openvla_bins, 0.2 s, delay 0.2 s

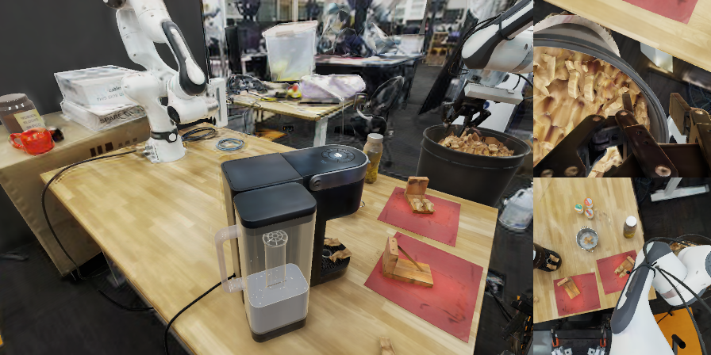R 631 -154 897, -8 79 61, -95 -25 19, 41. Camera 542, -2 -87 -50

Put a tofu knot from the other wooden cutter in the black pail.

106 167 114 120 115 112 117
